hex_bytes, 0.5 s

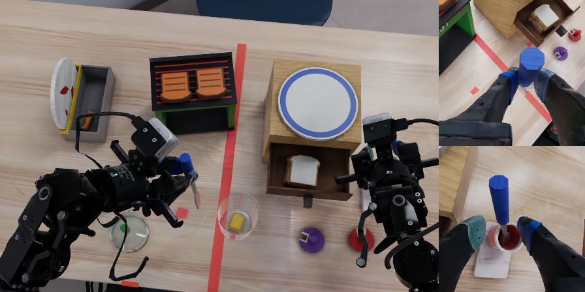R 281 764 277, 18 69 70, 93 -36 11, 31. L -45 669 204, 69 61 38, 61 -23 -76, 15. Camera 899, 0 94 34, 100 0 0

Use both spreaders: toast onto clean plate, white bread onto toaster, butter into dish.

8047FD8E37ED7F5819D65800800800800800800FFF
